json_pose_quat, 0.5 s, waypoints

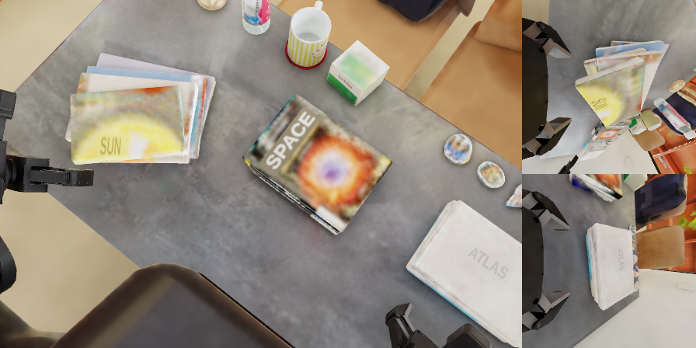R 302 -236 77, 68 -10 -73, -12 -99 3, 107. L 136 398 90, 53 -42 -73, 26 -75 61, 107. Camera 161 18 907, 20 16 -97, 62 -79 0
{"right": {"position": [0.302, -0.236, 0.077], "rotation": [0.035, 0.928, -0.050, 0.367], "gripper": 0.107}, "left": {"position": [0.136, 0.398, 0.090], "rotation": [0.286, 0.906, 0.213, 0.227], "gripper": 0.107}}

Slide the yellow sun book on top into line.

{"right": {"rotation": [0.035, 0.929, -0.050, 0.366]}, "left": {"position": [0.131, 0.370, 0.080], "rotation": [0.114, 0.939, 0.249, 0.210]}}
